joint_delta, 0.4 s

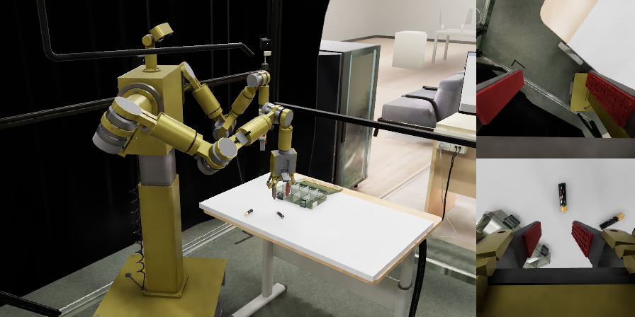R joints -34 105 -149 58 49 -91 -52, 510 -44 80, -4 22 -98, -94 -35 -4, 47. L joints -121 -83 109 -116 -24 142 -32, 412 436 115, 1 1 -100, 0 -100 -1, 83. Camera 525 -1773 861, -10 93 -34, 99 11 0

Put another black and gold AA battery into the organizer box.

R509479505468527484389501
